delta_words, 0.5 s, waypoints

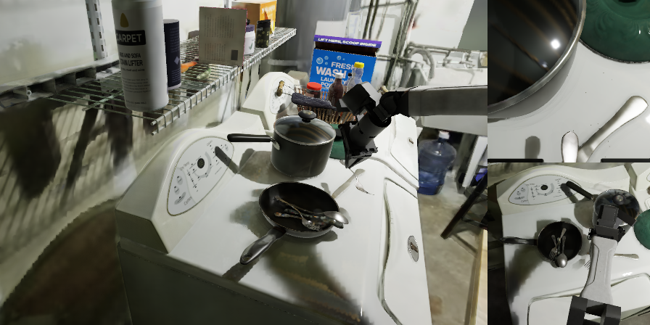R 323 456 790, -9 80 59, 98 -4 20, 7. Camera 537, 3 51 86, 100 -6 0

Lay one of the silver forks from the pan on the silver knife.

R right 18 down 22 away 40 ccw 1 tipleft 1 close 7
